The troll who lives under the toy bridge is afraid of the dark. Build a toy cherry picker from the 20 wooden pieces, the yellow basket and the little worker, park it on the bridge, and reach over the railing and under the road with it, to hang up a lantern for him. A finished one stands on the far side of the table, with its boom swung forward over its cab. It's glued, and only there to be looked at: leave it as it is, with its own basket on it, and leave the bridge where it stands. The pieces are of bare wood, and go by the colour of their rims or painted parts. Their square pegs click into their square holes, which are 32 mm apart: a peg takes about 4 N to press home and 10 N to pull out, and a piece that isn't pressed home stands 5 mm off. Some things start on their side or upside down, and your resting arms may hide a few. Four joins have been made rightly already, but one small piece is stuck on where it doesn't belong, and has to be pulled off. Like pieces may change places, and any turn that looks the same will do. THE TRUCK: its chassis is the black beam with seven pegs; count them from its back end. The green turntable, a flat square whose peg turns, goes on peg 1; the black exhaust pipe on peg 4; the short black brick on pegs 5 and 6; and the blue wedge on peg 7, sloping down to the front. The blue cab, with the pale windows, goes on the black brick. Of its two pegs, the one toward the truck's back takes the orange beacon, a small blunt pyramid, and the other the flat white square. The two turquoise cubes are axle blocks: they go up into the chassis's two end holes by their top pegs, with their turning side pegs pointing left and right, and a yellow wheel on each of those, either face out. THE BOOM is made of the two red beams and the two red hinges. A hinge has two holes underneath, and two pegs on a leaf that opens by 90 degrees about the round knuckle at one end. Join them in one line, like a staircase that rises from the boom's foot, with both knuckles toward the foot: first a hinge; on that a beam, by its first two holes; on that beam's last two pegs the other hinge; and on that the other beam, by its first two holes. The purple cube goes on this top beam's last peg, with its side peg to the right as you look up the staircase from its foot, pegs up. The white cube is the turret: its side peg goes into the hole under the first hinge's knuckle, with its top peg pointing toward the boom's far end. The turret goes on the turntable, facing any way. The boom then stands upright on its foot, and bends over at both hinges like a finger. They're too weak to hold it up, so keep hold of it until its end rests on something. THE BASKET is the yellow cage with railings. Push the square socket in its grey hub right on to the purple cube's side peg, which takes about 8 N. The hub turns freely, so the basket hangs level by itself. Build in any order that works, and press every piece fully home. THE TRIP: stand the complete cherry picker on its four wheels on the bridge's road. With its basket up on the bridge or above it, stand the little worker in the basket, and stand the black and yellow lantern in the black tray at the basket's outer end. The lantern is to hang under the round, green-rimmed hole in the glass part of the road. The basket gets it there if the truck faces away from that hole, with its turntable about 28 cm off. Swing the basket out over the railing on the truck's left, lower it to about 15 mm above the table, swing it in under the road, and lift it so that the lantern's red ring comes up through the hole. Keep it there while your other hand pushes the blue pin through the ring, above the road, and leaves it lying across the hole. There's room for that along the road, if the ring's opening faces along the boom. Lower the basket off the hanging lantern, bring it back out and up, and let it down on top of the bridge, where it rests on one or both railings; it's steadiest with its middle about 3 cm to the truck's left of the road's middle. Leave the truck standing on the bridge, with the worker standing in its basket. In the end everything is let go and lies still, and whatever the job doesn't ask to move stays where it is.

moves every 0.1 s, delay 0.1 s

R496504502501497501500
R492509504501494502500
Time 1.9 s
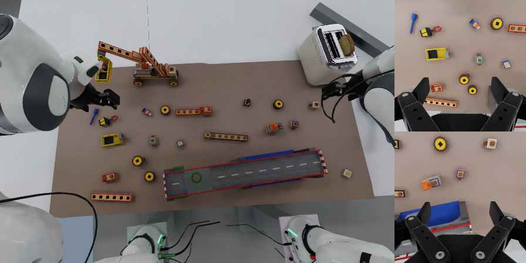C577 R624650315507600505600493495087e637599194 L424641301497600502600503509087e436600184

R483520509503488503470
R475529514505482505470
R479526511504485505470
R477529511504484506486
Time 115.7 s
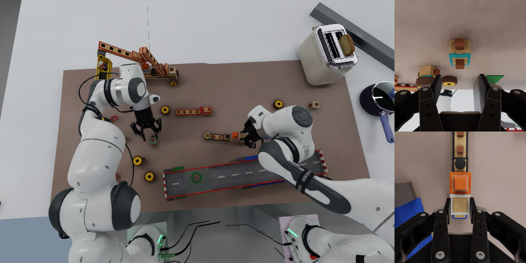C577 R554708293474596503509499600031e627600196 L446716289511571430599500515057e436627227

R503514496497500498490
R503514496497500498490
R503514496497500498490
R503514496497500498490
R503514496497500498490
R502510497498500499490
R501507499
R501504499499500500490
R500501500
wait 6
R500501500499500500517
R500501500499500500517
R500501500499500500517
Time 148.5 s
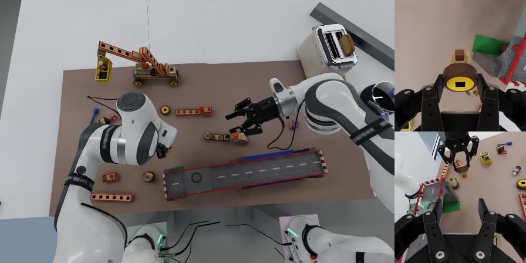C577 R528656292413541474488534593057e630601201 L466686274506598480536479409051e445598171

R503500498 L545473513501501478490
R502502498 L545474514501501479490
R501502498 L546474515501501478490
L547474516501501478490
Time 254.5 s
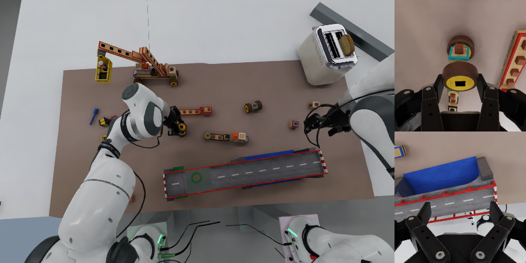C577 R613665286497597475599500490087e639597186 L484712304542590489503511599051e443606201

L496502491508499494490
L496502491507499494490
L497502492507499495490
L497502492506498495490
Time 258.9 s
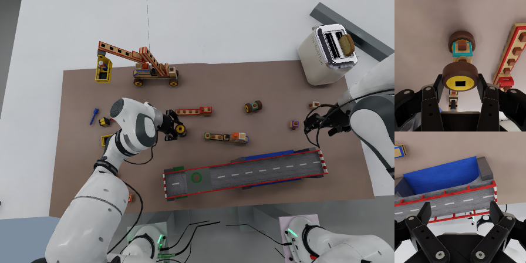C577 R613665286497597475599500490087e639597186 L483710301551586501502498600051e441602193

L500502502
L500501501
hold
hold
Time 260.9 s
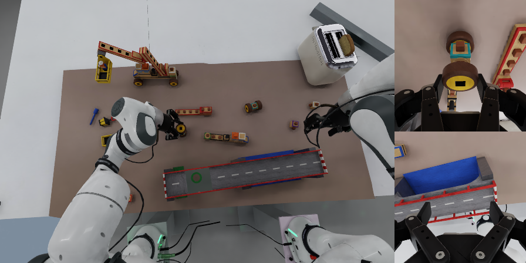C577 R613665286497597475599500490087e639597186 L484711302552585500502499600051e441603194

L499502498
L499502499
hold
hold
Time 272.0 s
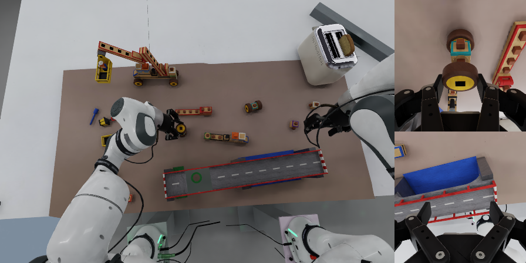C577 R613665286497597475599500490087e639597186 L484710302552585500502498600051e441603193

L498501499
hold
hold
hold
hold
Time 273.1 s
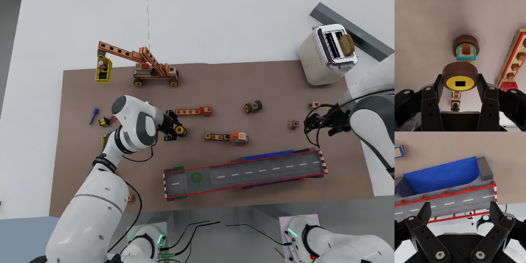C577 R613665286497597475599500490087e639597186 L482710299547588495503504600051e441603194

L512501516491501509490
L511507517494501505490
L510511516496501502490
L508511514
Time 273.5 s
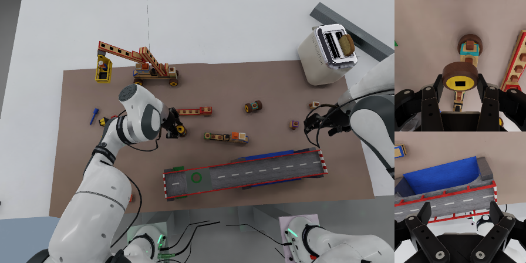C577 R613665286497597475599500490087e639597186 L483707300539591488503512599051e442604196

L507509512
L507507511
L506506510
L505505507
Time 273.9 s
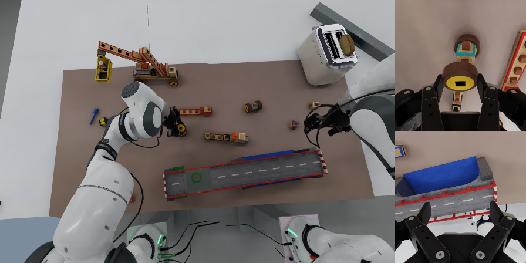C577 R613665286497597475599500490087e639597186 L484709301538591486503514599051e443605199

L503503504
hold
L499498499
L499497498
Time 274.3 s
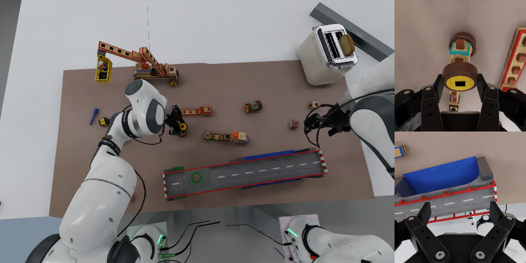C577 R613665286497597475599500490087e639597186 L485710303538591485504514599051e443607202

L498498498
L499498497
L499498497
L499498497
L499498497
L499498497
L500498497
L500498497
L500499497
L499499497
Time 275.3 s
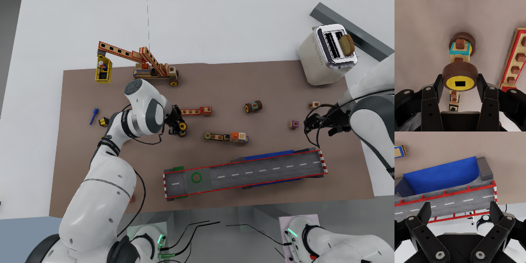C577 R613665286497597475599500490087e639597186 L485710303538591485504514599051e443607202

L499500497
L499501498
hold
hold
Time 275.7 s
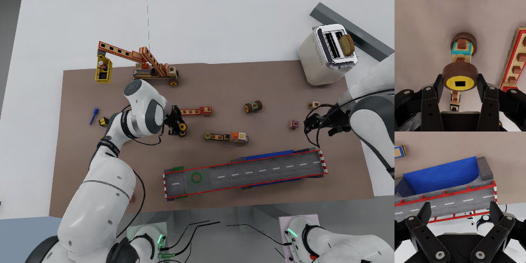C577 R613665286497597475599500490087e639597186 L485710303538591485504514599051e443606201

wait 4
L501501502
L501503502
L501504502
L501505502
L501505502
L501504502
L501503503
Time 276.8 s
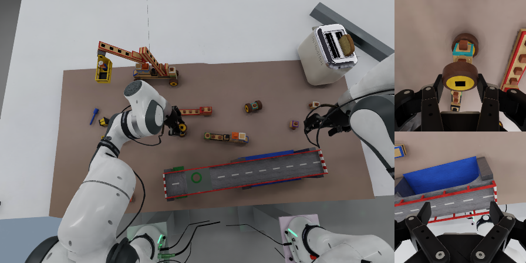C577 R613665286497597475599500490087e639597186 L485710302538591485504515599051e443606201

L501503503
L501503503
L501503503
L501502502
L501502502
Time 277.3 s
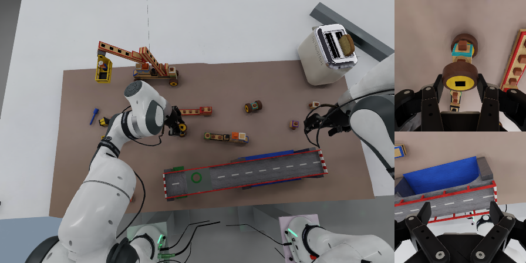C577 R613665286497597475599500490087e639597186 L485711302538591486503514599051e443606201

L501502502
L501502502
L501502501
L501502501
L501502501
L501501502
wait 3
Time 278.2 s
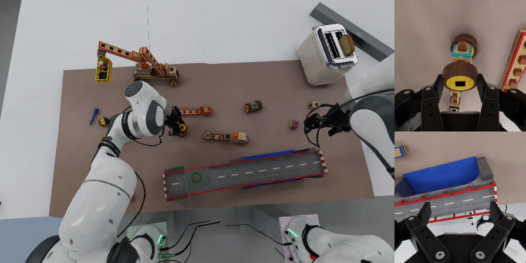C577 R613665286497597475599500490087e639597186 L485711303538591486503514599051e443606201

hold
hold
L501499501
hold
L501499501
L501499501
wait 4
L501500500
L501500499
L501501499
hold
L500502499
hold
L500502500
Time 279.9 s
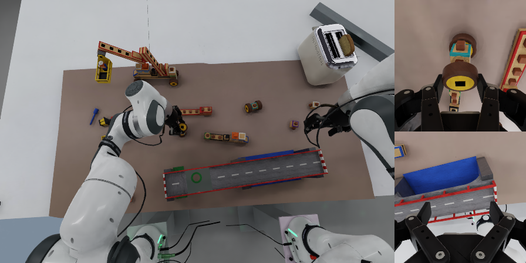C577 R613665286497597475599500490087e639597186 L485711303538591486504514599051e443607202

L500502500
L500502500
L500502499
L499502499
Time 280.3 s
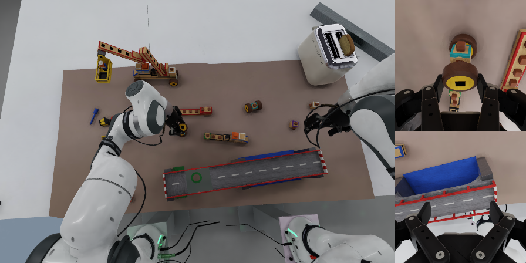C577 R613665286497597475599500490087e639597186 L485712303538591485504514599051e443607202

L498502499
L498502498
L497502498
L497502497
L496501497
L496501496
L495502496
L495502495502500499490
L495502495
L495501495503500497490
L495500495504499496490
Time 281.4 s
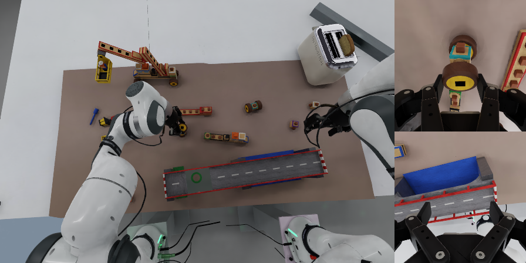C577 R613665286497597475599500490087e639597186 L485713303538591485505514599051e443607202

L495501494506499494490
L494501493507499494490
L493501491507499494490
L493502489508499494490
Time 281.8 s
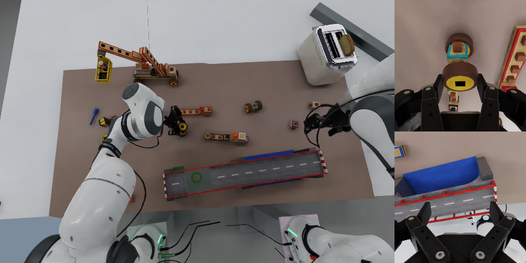C577 R613665286497597475599500490087e639597186 L485712304543590489506510599051e443606201

L493502489508498494490
L493502489508498494490
L493503489507498495490
L493503490506499496490
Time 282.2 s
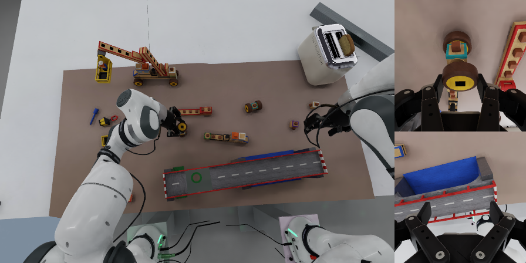C577 R613665286497597475599500490087e639597186 L485712304549587494506503600051e442605199

L494503491505499497490
L495503492504499498490
L495503492503498499490
L495503492502498499490
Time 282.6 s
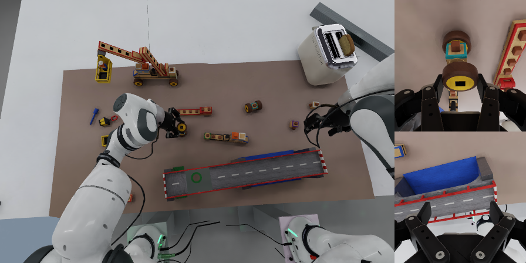C577 R613665286497597475599500490087e639597186 L485712303552585497507499600051e441604197

L495503492
L495503492
L495503492
L495503492
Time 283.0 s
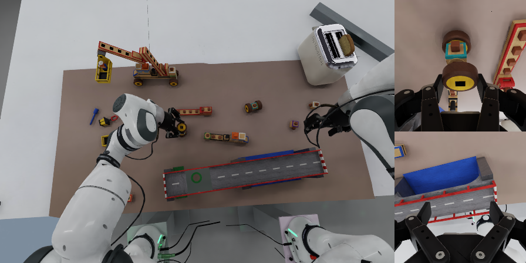C577 R613665286497597475599500490087e639597186 L485712303553585497506499600051e441604197

L495503492
L496503492
L496503493
L496503493
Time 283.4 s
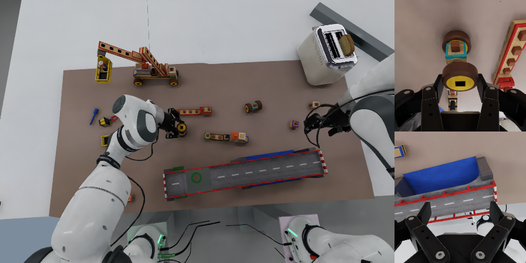C577 R613665286497597475599500490087e639597186 L485712303553585498506498600051e441604197

L496503493
L496501493
L496500493
L496496493
L496493493
L496493493
L496493493
L496493493
L497493492
L497493493
L498495494
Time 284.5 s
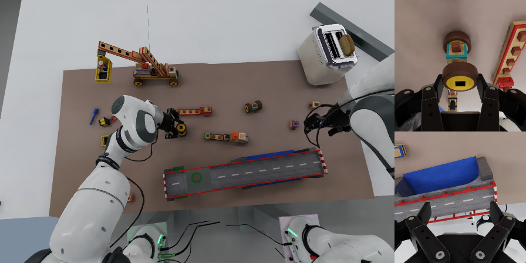C577 R613665286497597475599500490087e639597186 L484711303553585499505498600051e441604196

L499497496
L499499498
hold
L500502502
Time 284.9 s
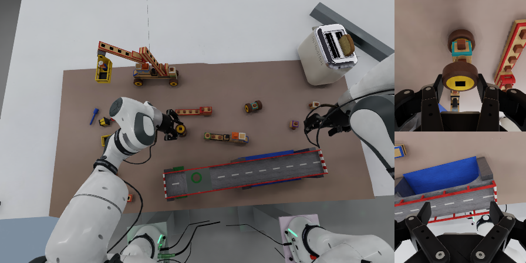C577 R613665286497597475599500490087e639597186 L484710301553585499505497600051e441603193

L500502502
L500502502
L500502502
L500502502
L500502502
L500502502
L500502502
L500502502
L500502502
L500502502
L500502502
L500502502
L500501502
L501500502
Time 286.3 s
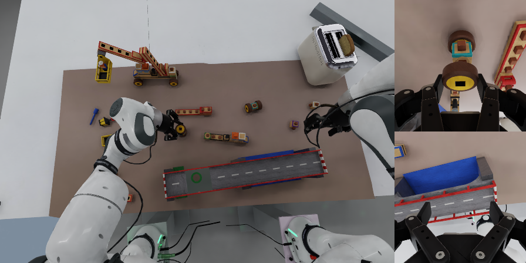C577 R613665286497597475599500490087e639597186 L484710301553585499505498600051e441603193

L501499502
L501498502
hold
hold
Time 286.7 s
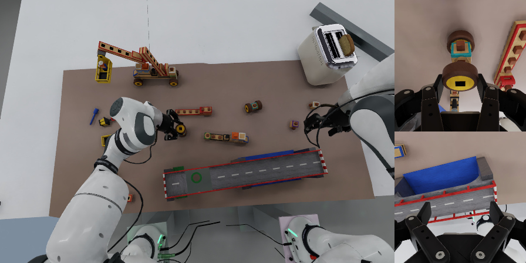C577 R613665286497597475599500490087e639597186 L484710301553585500505497600051e441603194

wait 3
L501501499
L501502500501502500490
L501503500
L501502500
L500502501
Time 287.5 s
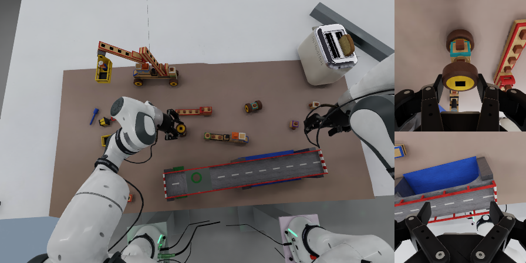C577 R613665286497597475599500490087e639597186 L484710302553585499505498600051e441603194

L500502501
L499502501
hold
hold
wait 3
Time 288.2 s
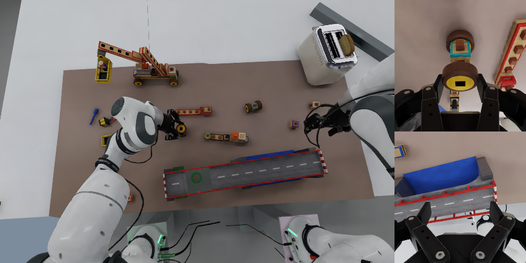C577 R613665286497597475599500490087e639597186 L484711302553585499505498600051e441603195

L499502501
L499502501
hold
hold
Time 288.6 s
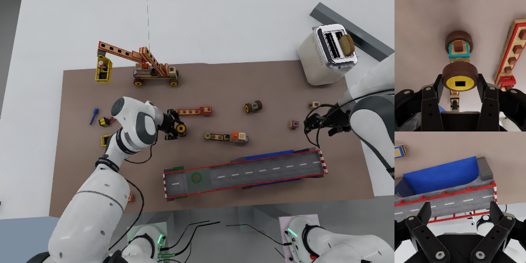C577 R613665286497597475599500490087e639597186 L484711302553585499507497600051e441603195

L500501500
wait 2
L500500499
L500501499
hold
L500502499
L500502498
L500502498
L501502498
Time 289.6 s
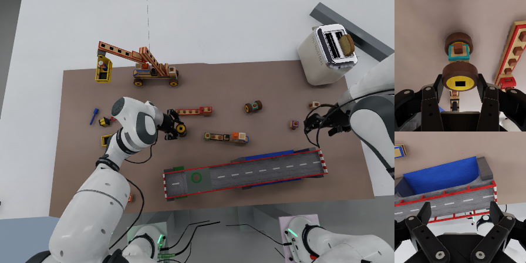C577 R613665286497597475599500490087e639597186 L484712302553585499507497600051e441604195

L501502497
L501502497
L501502498
L501501498
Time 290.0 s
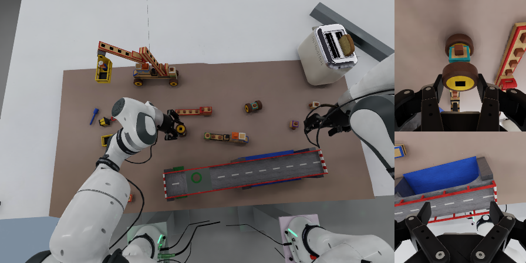C577 R613665286497597475599500490087e639597186 L484713302553585499507497600051e441604195

L501500498
L502500499
L502499499
L502499499
L502499499
L502499499
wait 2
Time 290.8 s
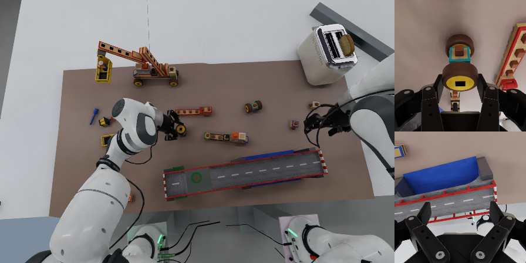C577 R613665286497597475599500490087e639597186 L484713302553585499507497600051e441604195

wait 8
L500501499
L500502500
L499505499
L499506499499500501490
L499509498
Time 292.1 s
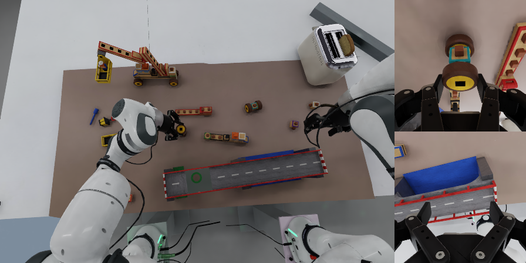C577 R613665286497597475599500490087e639597186 L484714302553585500506496600051e441604195

L499511498
L499513497
L499515497
L498516497
L498516496498501501490
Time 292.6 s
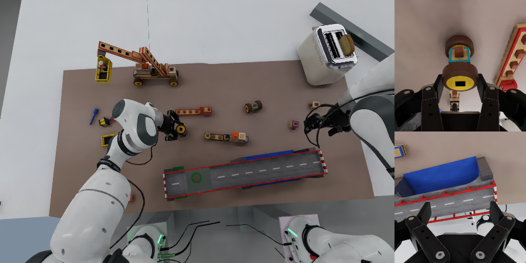C577 R613665286497597475599500490087e639597186 L484714302553585500506496600051e441604195

L498516496497501502490
L498517496497501502490
L498516497497501502490
L498516497497501502490
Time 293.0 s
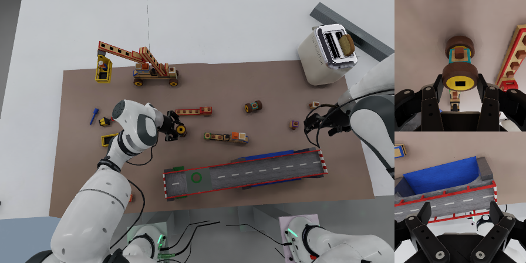C577 R613665286497597475599500490087e639597186 L484715301553585500506496600051e441604195

L498515498497501502490
L498515498497501502490
L498511499498501501490
L499507500
L500504501499500500490
L500501501
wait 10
L501496501
L501491501500501500490
L504484502503504500490
L506478504507507501490
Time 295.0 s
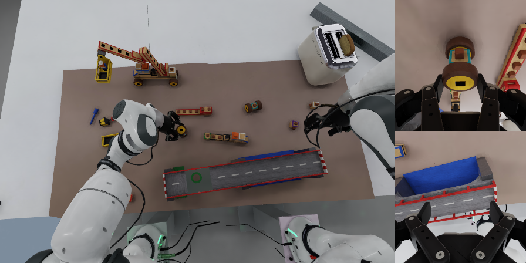C577 R613665286497597475599500490087e639597186 L484715301553585499506497600051e441604195

L511477506513512501490
L514478505517517502490
L515480505520519502490
L516481505522519502490
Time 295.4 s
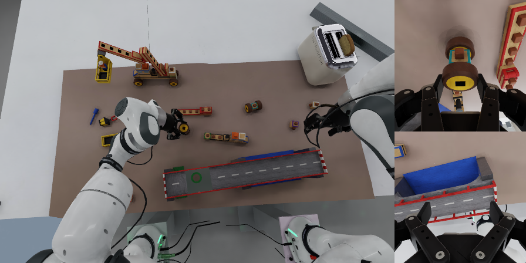C577 R613665286497597475599500490087e639597186 L488712303554584501518488598051e442604195

L516480505523519502490
L516479504524519501490
L517478503524519500490
L516478502524519500490
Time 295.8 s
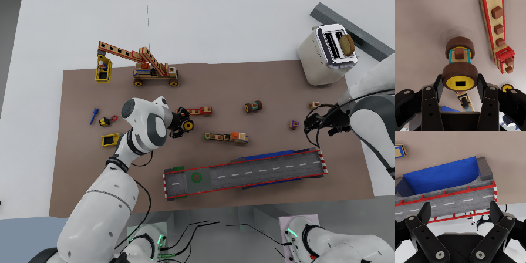C577 R613665286497597475599500490087e639597186 L494710306553585506538470588051e443604195

L516479501523518500490
L515479500523518501490
L515479500523518501490
L515479500524518501490
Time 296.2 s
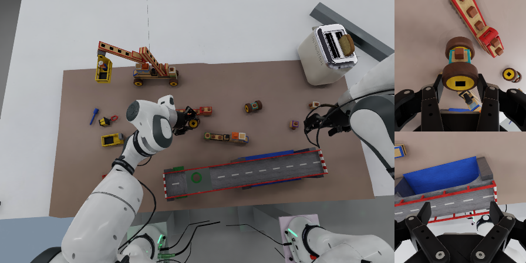C577 R613665286497597475599500490087e639597186 L500708308555583511554454571051e444603195

L515479499524518500490
L515479499524518500490
L514479499523518501490
L514479500523518501490
